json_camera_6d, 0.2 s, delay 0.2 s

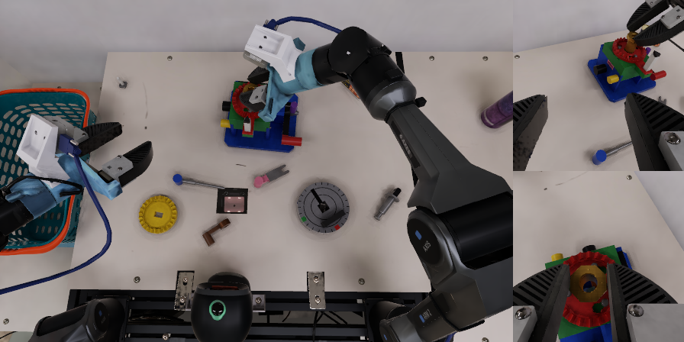R -11 -165 605, -62 -3 78, 37 -89 26, 33. L -222 -55 531, 57 -54 62, 82 46 -35, 69. Camera 685, -1 -29 -96
{"right": {"position": [-0.011, -0.165, 0.605], "rotation": [-0.690, -0.452, -0.565, 0.373, -0.892, 0.257], "gripper": 0.033}, "left": {"position": [-0.222, -0.055, 0.531], "rotation": [0.101, -0.708, -0.699, 0.817, 0.461, -0.348], "gripper": 0.069}}

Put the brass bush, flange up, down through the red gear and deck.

{"right": {"position": [-0.012, -0.162, 0.609], "rotation": [-0.687, -0.447, -0.573, 0.364, -0.894, 0.261], "gripper": 0.000}, "left": {"position": [-0.222, -0.055, 0.531], "rotation": [0.102, -0.708, -0.699, 0.816, 0.462, -0.348], "gripper": 0.069}}
